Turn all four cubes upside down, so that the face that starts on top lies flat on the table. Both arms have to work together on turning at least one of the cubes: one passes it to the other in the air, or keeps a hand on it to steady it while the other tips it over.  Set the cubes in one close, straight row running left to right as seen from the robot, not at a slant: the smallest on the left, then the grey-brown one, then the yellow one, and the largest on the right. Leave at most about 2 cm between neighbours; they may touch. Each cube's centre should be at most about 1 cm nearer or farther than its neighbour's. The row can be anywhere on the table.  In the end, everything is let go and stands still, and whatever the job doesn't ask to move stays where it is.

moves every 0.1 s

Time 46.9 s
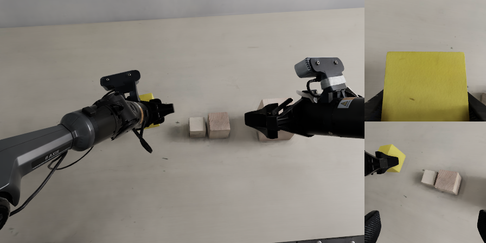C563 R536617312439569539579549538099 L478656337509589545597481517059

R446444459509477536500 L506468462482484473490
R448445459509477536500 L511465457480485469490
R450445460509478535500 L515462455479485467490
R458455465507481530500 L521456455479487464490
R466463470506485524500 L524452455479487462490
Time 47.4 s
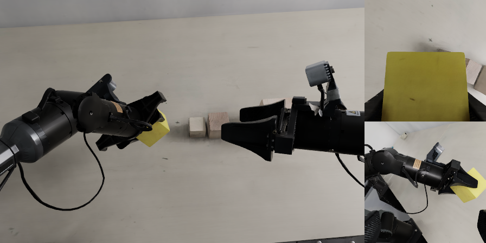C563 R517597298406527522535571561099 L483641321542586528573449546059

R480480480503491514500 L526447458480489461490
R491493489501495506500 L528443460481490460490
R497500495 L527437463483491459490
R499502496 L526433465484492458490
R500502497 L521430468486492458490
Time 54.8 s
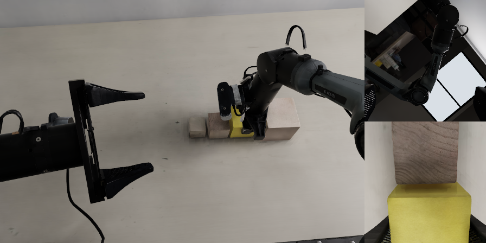C563 R539666335492600498496502600059 L487593296595520526493435576099

R504505497
R504503497
R504503497
R504503497
R504502498
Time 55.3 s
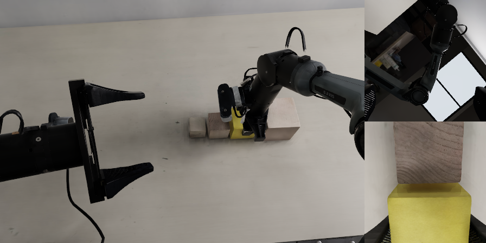C563 R540667335492600498496502600059 L487593296595520526493435576099

R503501499
hold
hold
hold
R500499500500500500540
R500499500500500500540
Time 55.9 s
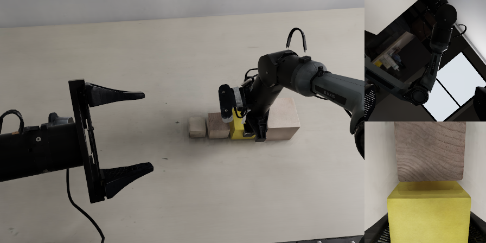C563 R540667335492600497496503600065 L487593296595520526493435576099

R500499500500500500534
R500499500500500500515
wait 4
R500500499
hold
R501486498499500500500
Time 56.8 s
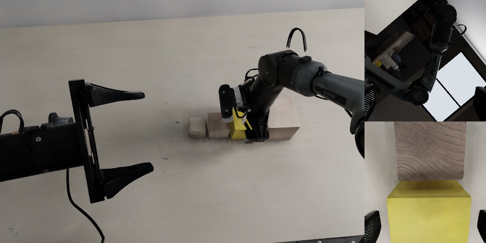C563 R540667335492600497496502600099 L487593296595520526493435576099

R502473498
R506454498501505500500
R510442499504511501500
R520439498508521503500
R528440497511529504500
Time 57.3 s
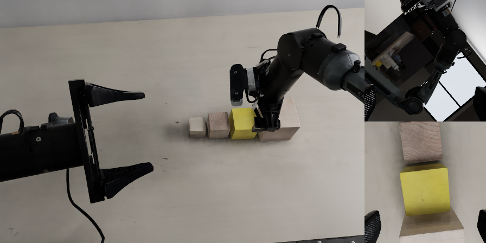C563 R543650334490599503506498600099 L487593296595520526493435576099

R529453495510529505500
R526465493508526504500
R516483494504516502500
R508494496501508501500
R503500498499503500500
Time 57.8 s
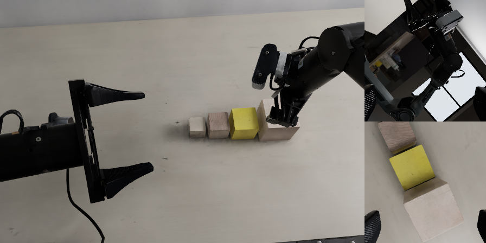C563 R551636332487598517536489593099 L487593296595520526493435576099

R502501499
hold
hold
hold
hold
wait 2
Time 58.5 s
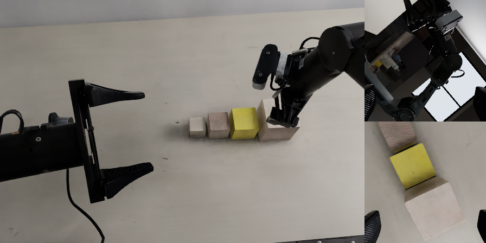C563 R551636332487598516536489593099 L487593296595520526493435576099

hold
hold
hold
hold
hold
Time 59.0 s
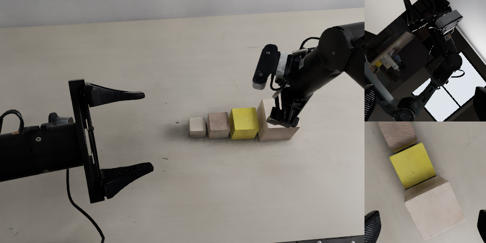C563 R551636332488598516536489593099 L487593296595520526493435576099

hold
hold
hold
hold
hold
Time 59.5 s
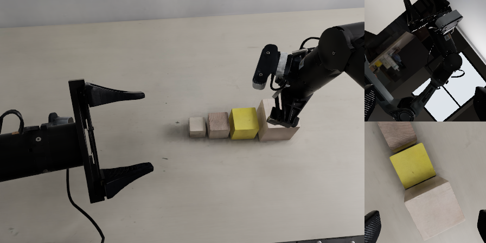C563 R551636332488598516536489593099 L487593296595520526493435576099

done
